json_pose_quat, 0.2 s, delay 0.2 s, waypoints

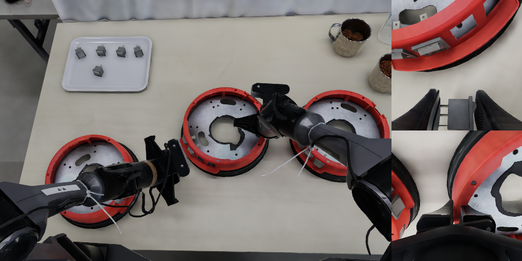R 338 -104 63, 27 -2 -96, 5 100 0, 8. L 234 117 54, 41 -34 -85, -88 -38 -27, 32. Camera 0 1 853, 38 8 -92, 6 -100 -7
{"right": {"position": [0.338, -0.104, 0.063], "rotation": [0.136, 0.027, 0.990, -0.004], "gripper": 0.008}, "left": {"position": [0.234, 0.117, 0.054], "rotation": [0.024, 0.785, -0.554, 0.276], "gripper": 0.032}}

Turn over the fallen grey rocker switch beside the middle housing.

{"right": {"position": [0.331, -0.105, 0.054], "rotation": [0.118, 0.022, 0.993, -0.013], "gripper": 0.000}, "left": {"position": [0.210, 0.123, 0.057], "rotation": [-0.062, 0.743, -0.649, 0.153], "gripper": 0.025}}
